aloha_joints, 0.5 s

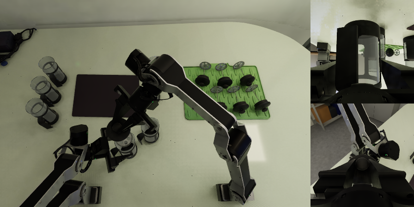R joints 47 119 128 -85 -59 106, 174 118 332, -54 67 -51, 78 63 -1, 26. L joints -9 57 12 -4 55 43, 170 117 115, 23 -87 -44, 96 27 -2, 68. Camera -4 6 867, 42 0 -91, -2 -100 -1
[-0.159, 1.001, 0.205, -0.074, 0.953, 0.746, 0.78, 0.816, 2.076, 2.225, -1.476, -1.022, 1.851, 0.30]

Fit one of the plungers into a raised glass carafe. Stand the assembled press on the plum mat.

[-0.161, 0.997, 0.213, -0.064, 0.957, 0.744, 0.30, 0.816, 2.077, 2.227, -1.476, -1.027, 1.852, 0.00]
